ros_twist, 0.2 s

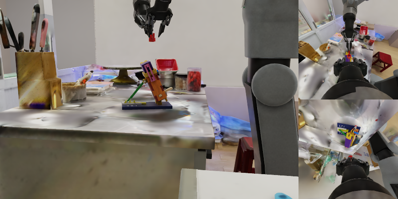R 447 -16 288, -30 64 -71, -91 -42 0, 5. L 426 26 292, 29 -66 -70, -91 -42 1, 38. Camera 256 1110 236, 17 -97 -18, -99 -17 0

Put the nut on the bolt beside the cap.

right_twist: {linear: {x: 0.000, y: 0.000, z: 0.000}, angular: {x: 0.00, y: 0.00, z: 0.00}}
right_gripper: {position: 0.000}
left_twist: {linear: {x: 0.009, y: -0.019, z: -0.022}, angular: {x: 0.00, y: 0.00, z: 0.00}}
left_gripper: {position: 0.038}
